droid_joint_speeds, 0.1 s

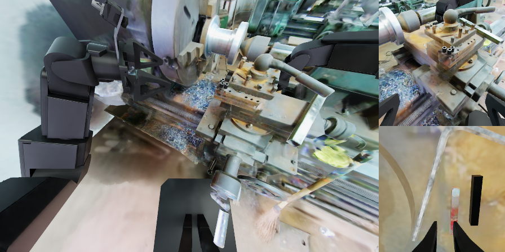R joints -87 47 111 -65 -80 39 55, 626 -332 995, 5 11 -99, 86 -51 -1, 18. L joints 30 -32 -12 118 79 -27 -71, 481 101 1198, 29 -89 -35, -95 -31 -1, 100. Torso joints 16. Base. Camera 220 26 1376, 50 2 -87, 1 -100 -1

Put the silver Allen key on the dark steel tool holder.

[-0.04, -0.12, -0.07, 0.08, -0.17, 0.03, 0.03, 0.81, 0.00, 0.00, 0.00, 0.00, 0.00, 0.00, 0.00, 0.01, 0.000, 0.000, 0.000, 0.00]
